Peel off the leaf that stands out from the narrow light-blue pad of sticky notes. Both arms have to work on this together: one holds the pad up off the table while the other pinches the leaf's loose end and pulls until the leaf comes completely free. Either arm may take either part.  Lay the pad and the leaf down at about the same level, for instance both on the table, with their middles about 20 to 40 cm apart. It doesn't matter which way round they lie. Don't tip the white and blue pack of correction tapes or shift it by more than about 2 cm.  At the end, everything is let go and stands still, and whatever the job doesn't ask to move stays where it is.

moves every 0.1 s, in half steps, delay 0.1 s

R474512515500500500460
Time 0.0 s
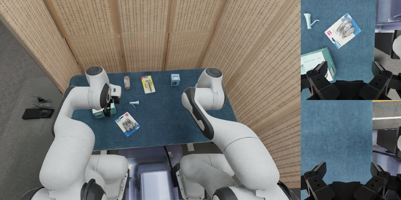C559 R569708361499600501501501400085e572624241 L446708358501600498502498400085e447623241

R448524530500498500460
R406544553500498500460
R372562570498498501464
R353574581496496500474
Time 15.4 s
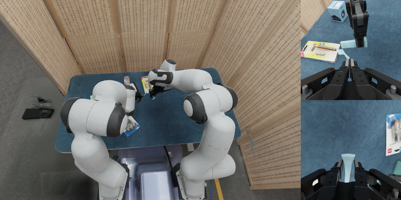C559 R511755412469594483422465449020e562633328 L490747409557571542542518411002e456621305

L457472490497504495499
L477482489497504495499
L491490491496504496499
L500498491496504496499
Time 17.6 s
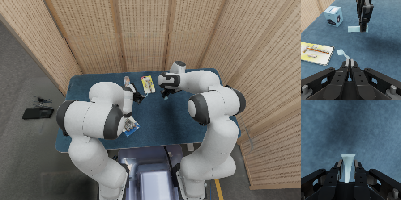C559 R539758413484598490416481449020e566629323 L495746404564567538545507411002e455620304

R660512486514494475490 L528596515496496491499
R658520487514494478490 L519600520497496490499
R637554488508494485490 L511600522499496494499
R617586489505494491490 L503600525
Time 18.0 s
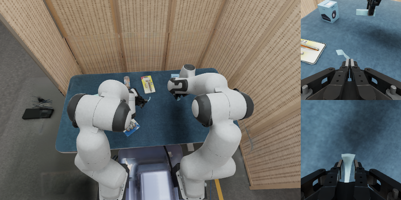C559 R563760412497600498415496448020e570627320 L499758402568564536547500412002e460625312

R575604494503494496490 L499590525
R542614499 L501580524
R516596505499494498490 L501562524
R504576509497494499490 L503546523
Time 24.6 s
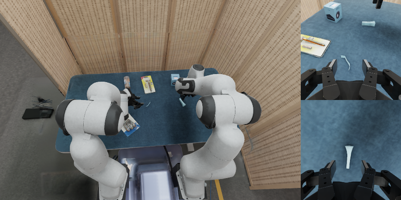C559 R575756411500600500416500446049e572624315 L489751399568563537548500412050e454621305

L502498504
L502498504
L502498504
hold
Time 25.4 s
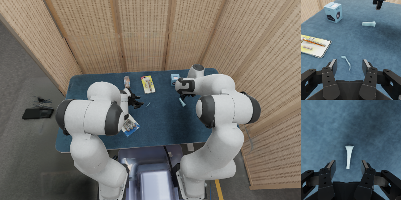C559 R575756411500600499416499446049e572624316 L489751400568563537548500412050e454621305

hold
hold
hold
hold
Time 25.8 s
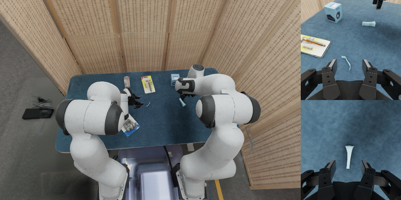C559 R575756411500600499416499446049e572624316 L489751400568563537548500412050e454621305

hold
hold
hold
hold
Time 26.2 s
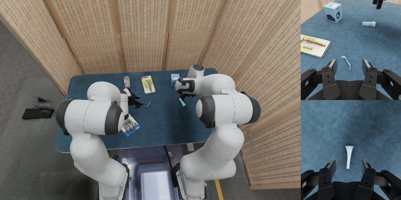C559 R575756411500600499416499446049e572624316 L489751400568563537548500412050e454621305

done
